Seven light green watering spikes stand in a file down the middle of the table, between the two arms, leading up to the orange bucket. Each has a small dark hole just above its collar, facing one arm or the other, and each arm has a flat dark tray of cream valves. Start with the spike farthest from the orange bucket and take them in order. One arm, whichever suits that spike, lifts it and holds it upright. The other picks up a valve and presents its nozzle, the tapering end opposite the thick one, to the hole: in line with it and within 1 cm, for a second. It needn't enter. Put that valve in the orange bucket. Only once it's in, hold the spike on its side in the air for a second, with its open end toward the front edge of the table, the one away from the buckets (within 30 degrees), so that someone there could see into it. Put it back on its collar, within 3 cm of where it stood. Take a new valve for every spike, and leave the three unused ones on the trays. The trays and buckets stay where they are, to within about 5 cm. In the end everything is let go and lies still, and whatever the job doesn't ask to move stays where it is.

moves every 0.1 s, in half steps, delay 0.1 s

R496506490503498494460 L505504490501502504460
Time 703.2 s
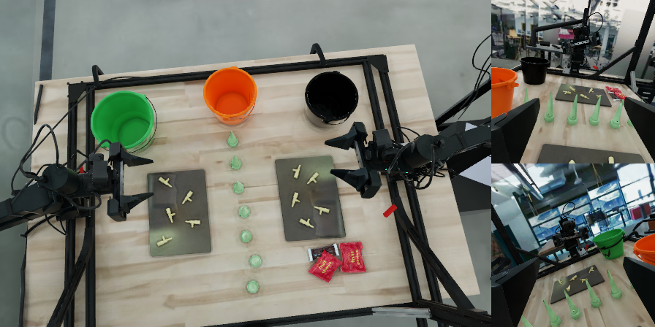C575 R544699307401486502497538593080 L443709298599503512512486402080

R494512481505494490460 L510508482501504507460
R492516477506494489473 L512508478503504509472
R492518477506494489492 L512508481503502509491
R492516474507492488500 L512508478501504510500
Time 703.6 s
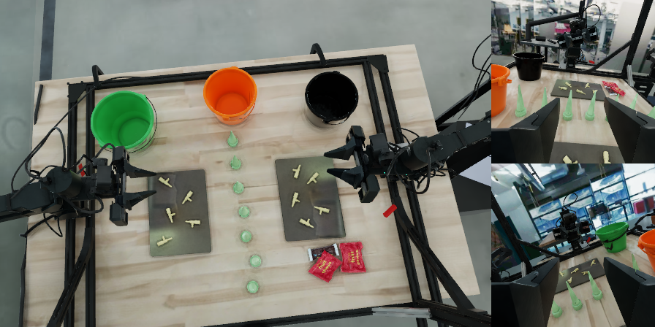C575 R543702303400493498495534594042 L445711294599509508509488401040

R491514478507494488500 L512510478501504510500
R491516476506494489500 L512508478503504509500
R491518476506494489500 L512508478503504509500
R492516477506494489500 L512506481501504510500
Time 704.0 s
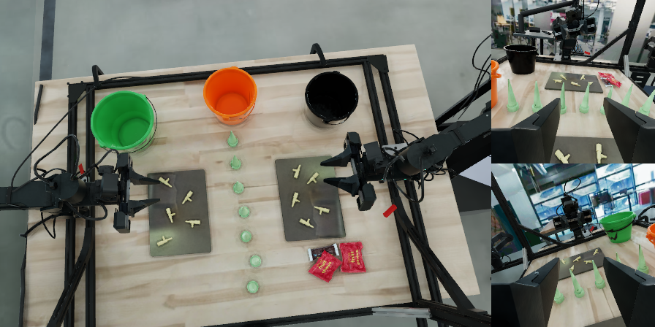C575 R541705298400501493493531595041 L447713289599515505507490401040

R492514477507492488500 L513508479501504510500
R492516477509492489500 L512510478502504511500
R491518478507494490500 L512510478504504510500
R492516474506494489500 L512508478503502509500
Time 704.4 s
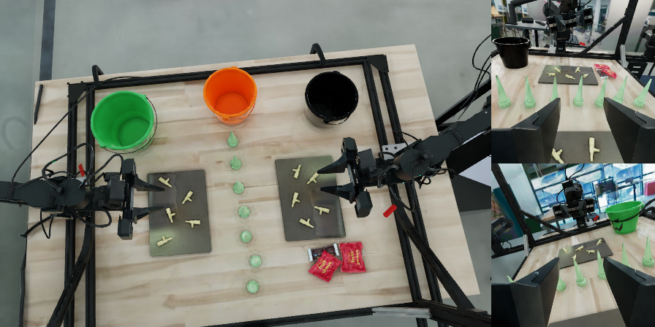C575 R540708293401509488490526596041 L450715285597523502504492400040

R491514476506494489500 L512510478501504510500
R492514477509492489500 L512510478501504510500
R491518478509494489500 L513508479501504510500
R491518476507492488500 L514508476503504509500
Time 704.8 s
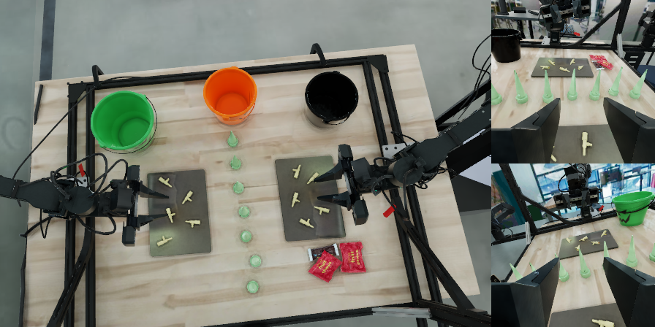C575 R538711289403518484488522597041 L452717280596529500502494400040

R492516474507492488500 L513508479503504509500
R494514479506494489500 L512510478501504510500
R494518476507494490500 L513510479501502510500
R492518477507494490500 L512508478503504509500
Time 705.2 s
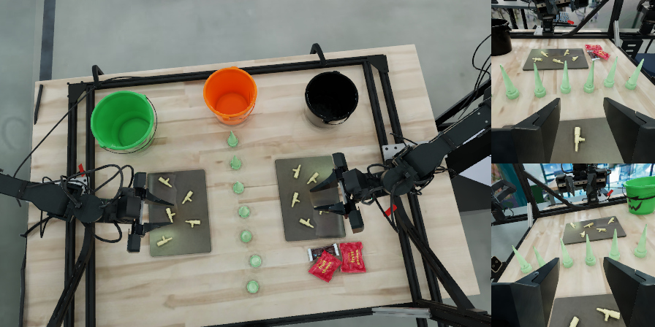C575 R537716284406528481485517597041 L454720276593537498499496400040

R491516476509492489500 L512508478503504509500
R492516477509492489500 L512508478501504510500
R492516477509492489500 L512510478501504510500
R492516477509492489500 L513510479501504510500
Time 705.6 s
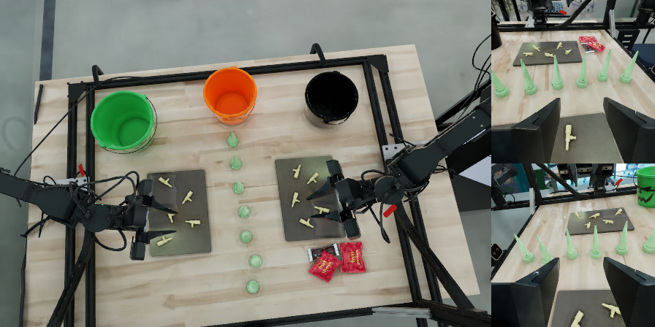C575 R535719279409536477481513597041 L457722271590543495496497400040

R492516477509492489500 L512510478503504509500
R492518474509492489500 L512510478503504509500
R491518476507494490500 L512510478502504511500
R492516477507494490500 L512508478502504511500
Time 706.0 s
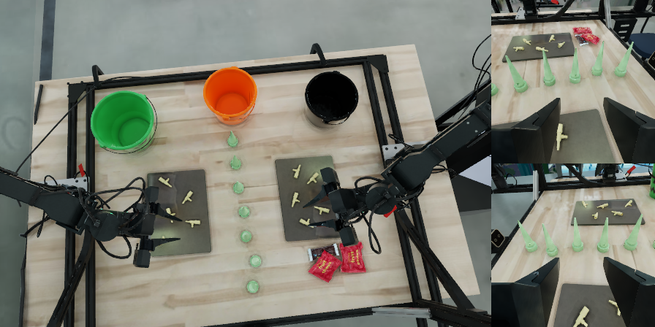C575 R534723274414544475477509597041 L459724267587549493493499400040

R494516479507494490500 L512508478501504510500
R495508486504494493500 L509506486
R496510487504496493500 L507506488501502504500
R495512486506496492500 L509506486503502506500
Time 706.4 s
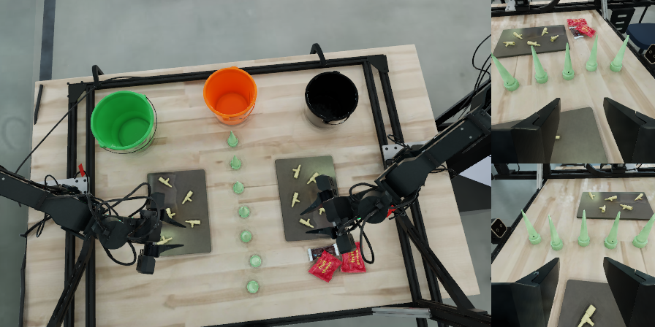C575 R533725271417549474473507596041 L461726263584553492491499400040

R495512486506496495500 L508506485501502507500
R495510489506496495500 L507506488500502506500
R496510487506496495500 L506506489501502504500
R496508487503496494500 L507506488503502506500
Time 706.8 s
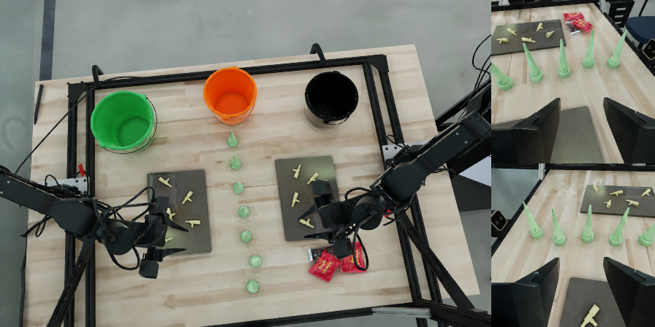C575 R532727268420554473471504596041 L462727261582556491489500401040

R496508490503496494500 L507502490
R497508491504496496500 L505504490501500504500
R497508491504496496500 L506504492500502503500
R497506491 L506502492500502503500
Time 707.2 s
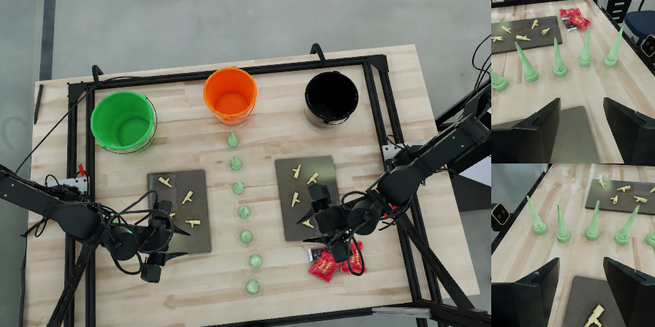C575 R532729266422557473468502595041 L463728258580559491488501401040

R497506491502498496500 L504502493500502503500
R499506493504498496500 L504504493501500504500
R497506494 L504504493501500504500
R497508494504498496500 L504502493
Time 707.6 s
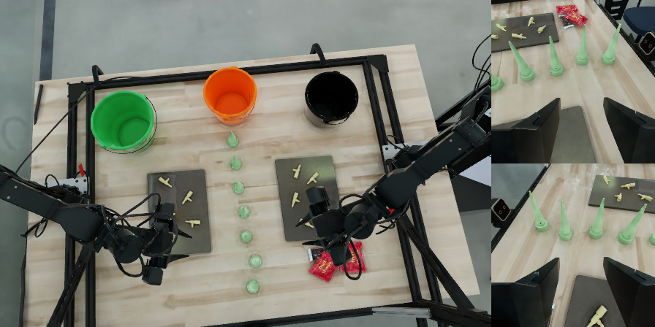C575 R531730264424559473467501594041 L464729257579561490487501401040

R497506494 L504502493500502503500
R497504491502498496500 L504504493
R499508493502498496500 L504504493501502504500
R497506491503496497500 L503502492
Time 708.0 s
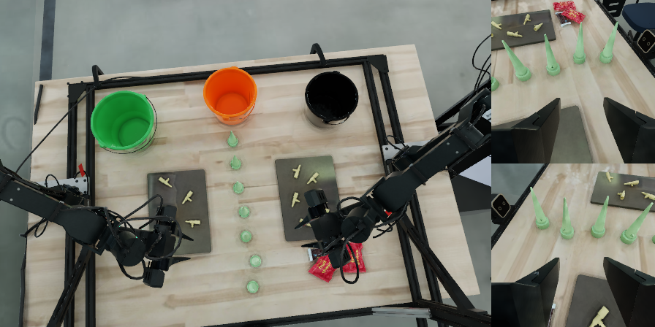C575 R531731263426561473466501594041 L465729256577562489486501401040

R499508493504496496500 L503502492500500503500
R497504494 L503502494
hold
hold
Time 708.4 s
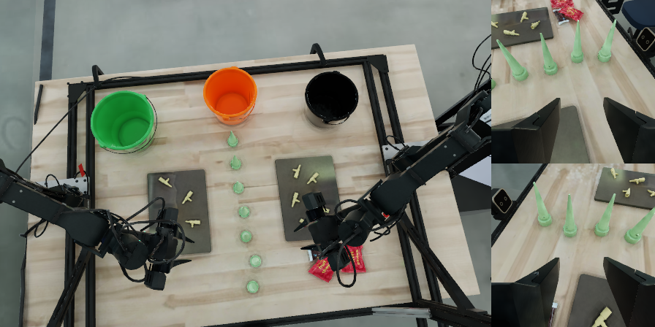C575 R531731262427563472464500593041 L465730255577563489485501401040

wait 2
R507506507500506497490 L509504495500500497500
R515512513500512494490 L517510486500500494500
R521514516500514492493 L522510485499498493500
R519514515499514493500 L522512485497498491500
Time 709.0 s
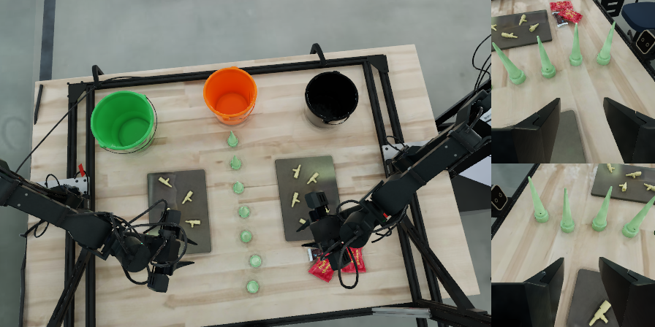C575 R533733264428565477470500595032 L468731253578561489486501401040

R518512516499514493500 L522512485497498491500
R519512515499514493500 L520512484500498492500
R519514515500514492500 L520510484500498492500
R519514515500514492500 L520510484497498491500
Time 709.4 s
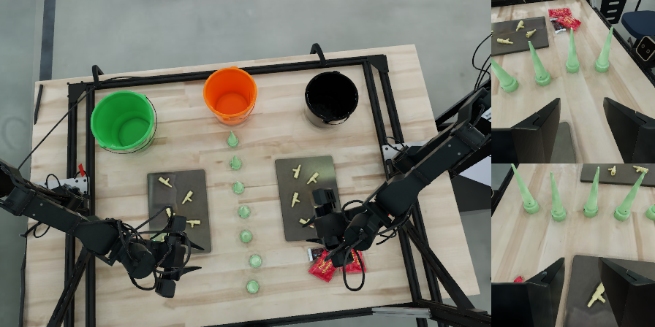C575 R537736267429569484479501598031 L472733249582556490487502401040

R519514515499514493500 L520510484497498491500
R519514515499514493500 L522510485497498491500
R519514515499514493500 L522510485499498490500
R519512515500514492500 L522510485499498490500
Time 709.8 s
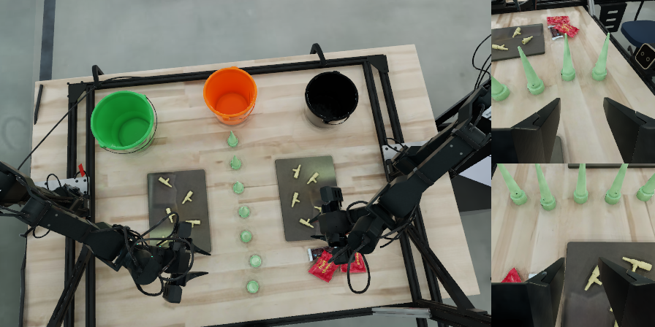C575 R540738270432572490489503599031 L476735246586551490488501401040

R519512515500514492500 L520510484500498492500
R519512515499514493500 L522510482499500493500
R519512515499514493500 L522508482497500491500
R519514515499512493500 L522510485499498490500
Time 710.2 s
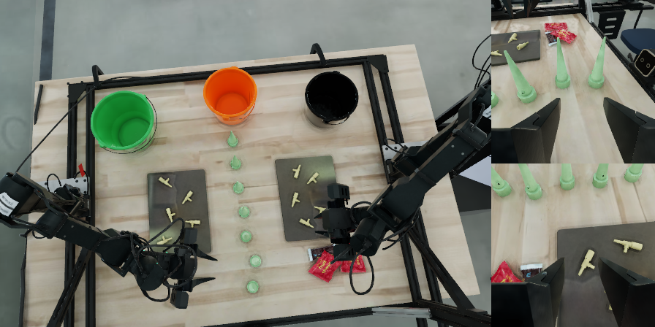C575 R544741273435576497498503600031 L480738243588546490489500401040

R519514515499514493500 L522508485499498490500
R519512515499514493500 L522508485500498492500
R519512515500514492500 L523510484499498493500
R518514513500512492500 L520510484497498491500
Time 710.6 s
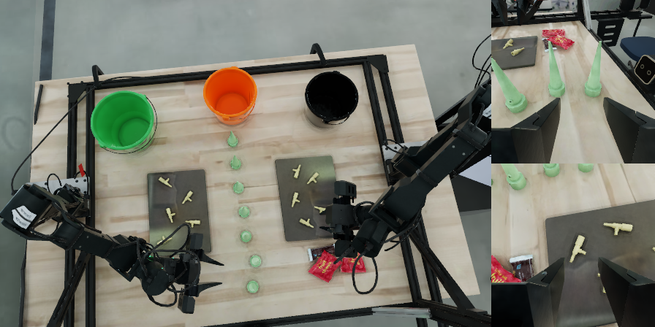C575 R548743276439579502508503600031 L485740240591541492490501400040

R511508509500510494500 L513504491497500494500
R511508509499508496500 L512504492500500494500
R512508510499508496500 L516506491500498494500
R512508510500508494500 L515506489
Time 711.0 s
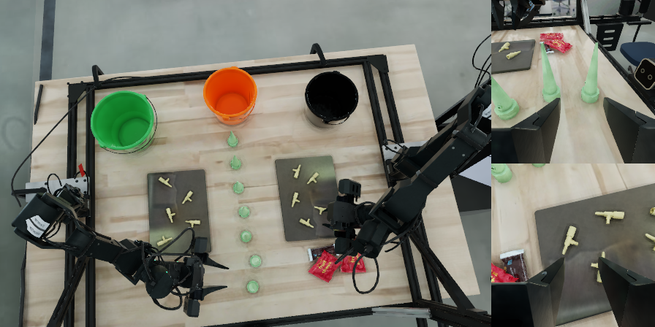C575 R551745278442581506514503599031 L487741238593537492491501400040

R511508509500508494500 L512506489499498496500
R511508509500508497500 L512506492500500494500
R511508509500508497500 L512504492500500494500
R510506507500506497500 L510504493499498496500
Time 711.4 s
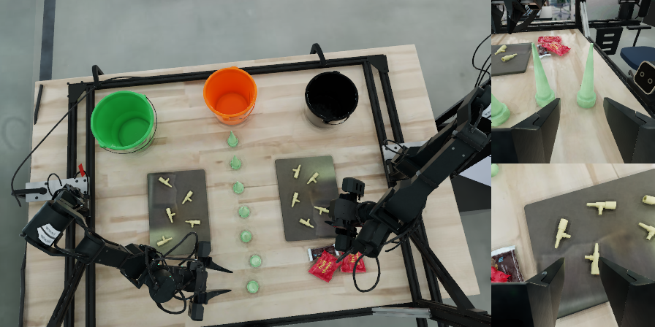C575 R553746279445583509520502598031 L490742236594534492491501400040

R508506506500506494500 L509504495
R508506506500506497500 L509504495499500496500
R507504504500506497500 L509502495
R507506504 L507502496
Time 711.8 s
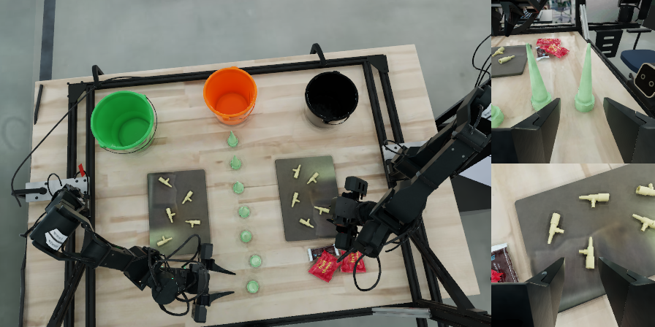C575 R554747280447584511523502597031 L491743235595531492492500400040

R507504504500504497500 L506502495500498497500
R507504504500504497500 L506504495
R505504506500506497500 L506504495500500497500
R504504504 L509502495
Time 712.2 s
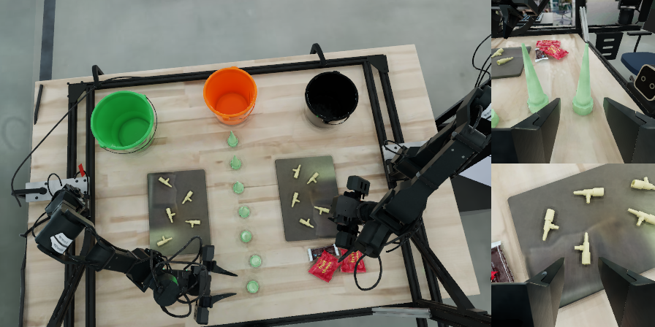C575 R556748281449585513526501597031 L493744234595530493492500400040

R506506503499504499500 L509502495499500496500
R507506504499504496500 L507504493
R507504504499506496500 L507502496500498497500
R507504504500506497500 L507502496500498497500
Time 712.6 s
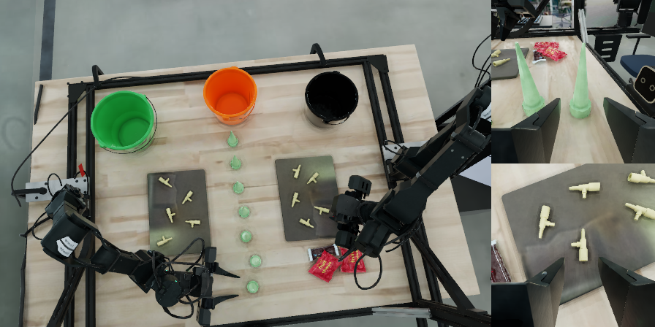C575 R557749282451586514529501596031 L494744233596528493493500400040

R506504503 L506502497
hold
hold
hold
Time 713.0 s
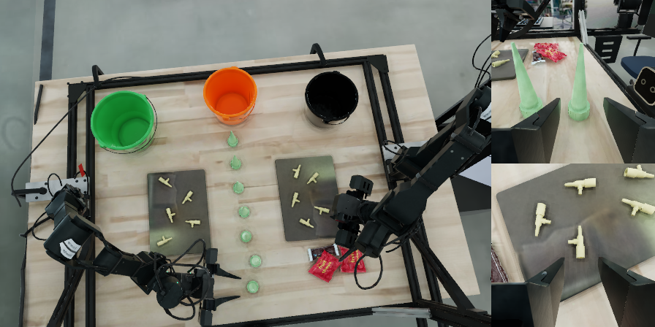C575 R557749282451586515531501595031 L495745232596527493493500400040

hold
R497506503 L508502500
R494514503 L517504498
R494516503 L523508498
R494516503 L523508498
R493516504 L523506498
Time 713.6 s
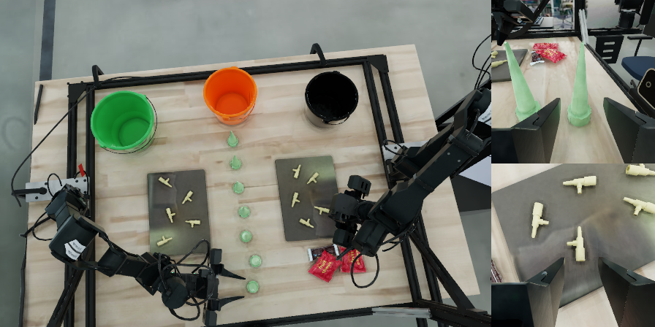C575 R556752283451586515531501595031 L498746232596527493493500400040

R491514503 L521506496
R493514501 L520506498
R493516501 L521506499
R493514501 L518506499
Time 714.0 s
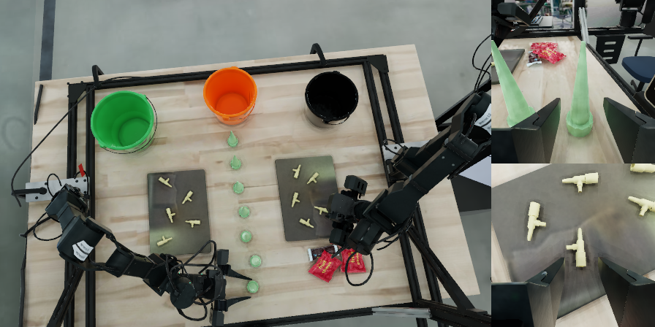C575 R555755284451586515531501595031 L503747232596527493493500400040

R494512503 L514504498
R496508501500500500470 L509500497501502499460
R499504501500500500470 L504500499501502499460
R500502500499500499482 L503500500500500500473
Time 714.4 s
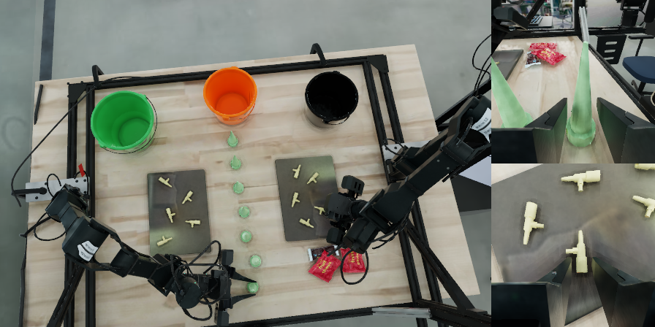C575 R554756284451586515531501595009 L505748231596527493492501400017

R499502501500500500493 L501500501500500500483
R500500500500498500493 L501498499500500500483
R501500501501498499493 L500502500500500500483
R501490501 L500490500
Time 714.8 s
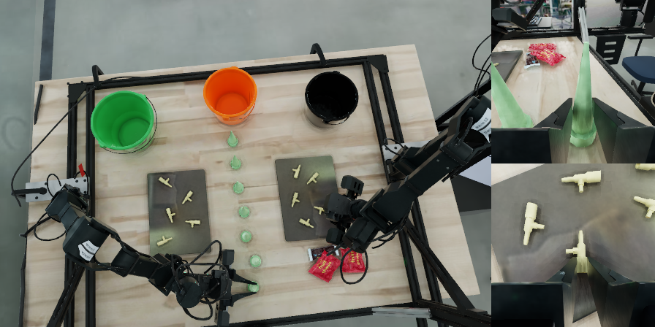C575 R554756284451586515531501595009 L505748231596527493493501400017

R499478499 L499480501
R495470494499492499493 L499476501
R492472491499486499493 L499476499
R489472488499484499493 L500474500
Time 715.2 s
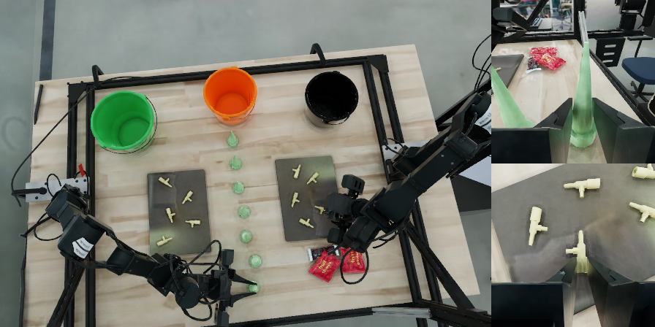C575 R553752283452587513526501596009 L505744231596527493493501400017

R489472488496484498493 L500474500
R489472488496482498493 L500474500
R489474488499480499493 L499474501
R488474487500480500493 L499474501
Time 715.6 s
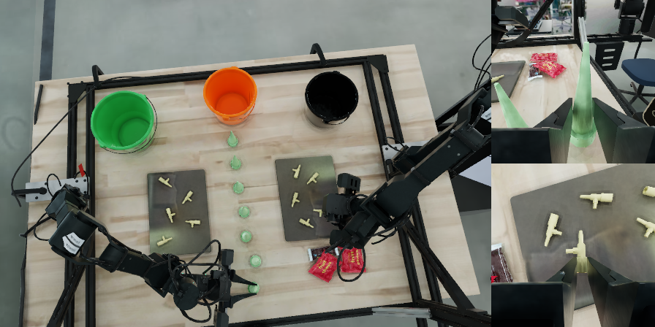C575 R551747281453588505515502599009 L505739231596527493493501400017

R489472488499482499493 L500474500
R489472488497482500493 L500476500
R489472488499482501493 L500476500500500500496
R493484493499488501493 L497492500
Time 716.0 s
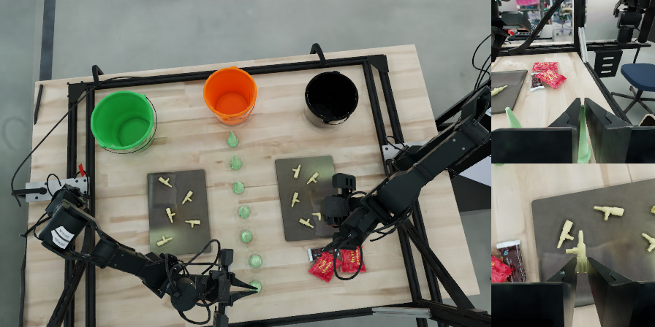C575 R550742279453588498503503600009 L505732231596525493493500400002

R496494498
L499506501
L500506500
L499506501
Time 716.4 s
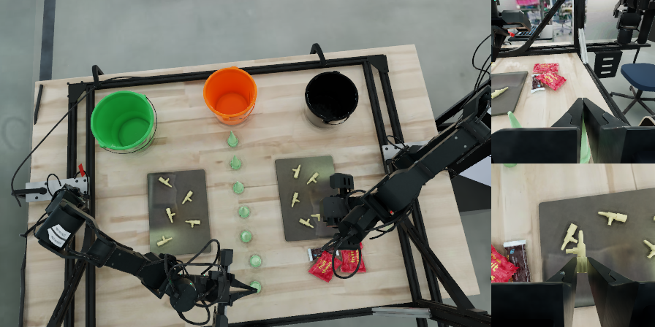C575 R549741278453588497500504600009 L505732231596525493493500400000

hold
L493512501501500501540
L486522500501500501540
L484526501500500503531
L484530501501500504511
L489528502
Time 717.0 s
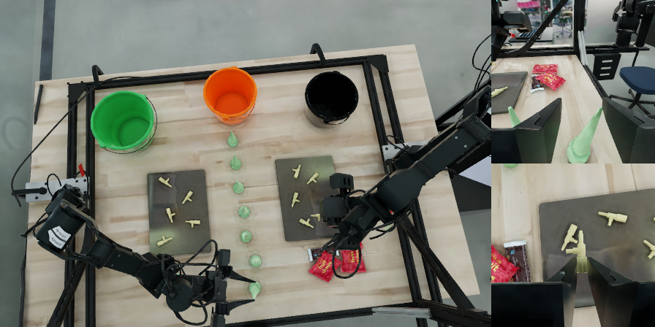C575 R549741278453588497500504600009 L504732230597523492493497400039

L487528504
L486532505
L486534505
L487534504504500504500
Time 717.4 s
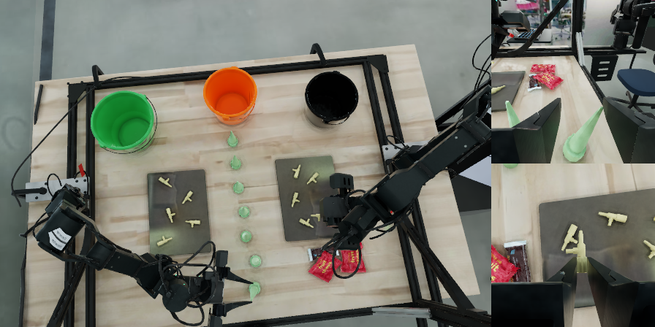C575 R549741278453588497500504600009 L502732230597521492492496400039

L489532505504500504500
L487532507504500504500
L487532507505500506500
L488534508504498507500
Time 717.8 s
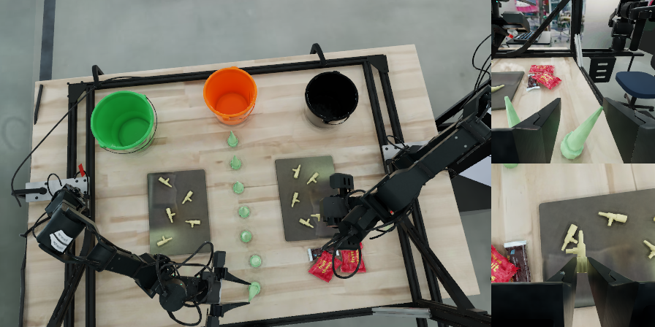C575 R549741278453588497500504600009 L501732229598519491491495400039

L488534508504498507500
L488538511507498507500
L488538511507500507500
L487540512507500507500
